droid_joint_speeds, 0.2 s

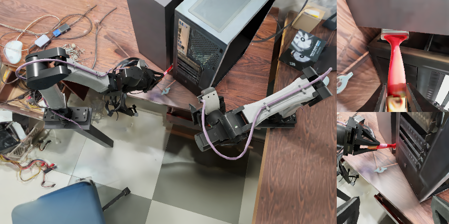R joints 115 100 82 -68 59 86, -5 -117 222, 77 39 -51, 46 -89 0, 74. L joints -75 104 42 33 -15 -99, 161 42 96, 47 -75 -46, 25 -38 89, 19. Camera -287 -6 979, 30 1 -95, 1 -100 -1

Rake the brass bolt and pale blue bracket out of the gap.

[0.00, 0.00, 0.00, 0.00, 0.00, 0.00, 0.16, 0.00, 0.10, -0.03, 0.12, -0.02, -0.01, 1.00]
